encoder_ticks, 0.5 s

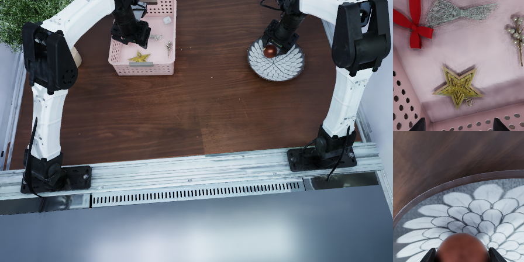R joints 9 117 85 -53 -8 49, 394 -311 40, 8 16 -98, -62 -76 -18, 46. L joints -31 134 125 -73 -1 -11, 419 148 92, 13 -4 -99, -36 -93 0, 62. Camera -231 -8 843, 39 -2 -92, -8 -100 -1
2152,3376,3017,1448,1958,2604,46,1691,3573,3471,1215,2033,1928,62

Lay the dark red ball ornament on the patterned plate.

2153,3381,3016,1448,1964,2604,62,1693,3580,3435,1266,2035,1952,62
